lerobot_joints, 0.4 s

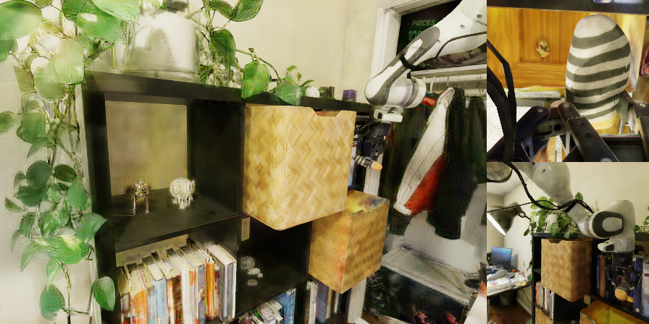R joints -30 6 0 -122 4 135 147, 511 -287 486, 12 -1 -99, 0 -100 1, 44. Camera 78 695 646, 77 -61 -18, -61 -79 3
{"j1.pos": -30.4, "j2.pos": 6.1, "j3.pos": 0.2, "j4.pos": -122.4, "j5.pos": 3.9, "j6.pos": 135.3, "j7.pos": 147.1, "grip.pos": 50}

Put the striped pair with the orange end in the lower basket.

{"j1.pos": -30.8, "j2.pos": 11.8, "j3.pos": 0.5, "j4.pos": -125.9, "j5.pos": 5.9, "j6.pos": 145.6, "j7.pos": 145.8, "grip.pos": 4}
